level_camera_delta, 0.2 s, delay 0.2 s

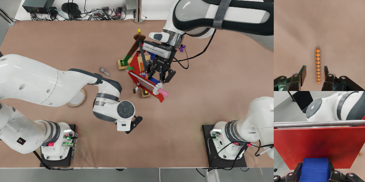R 67 559 241, -32 66 -68, -71 32 63, 51. L -102 865 156, -14 98 11, -69 -1 -73, 37. Camera 934, -1 94 35, 100 1 0

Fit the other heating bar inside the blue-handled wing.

R500500500500500500460 L473483518486501484501
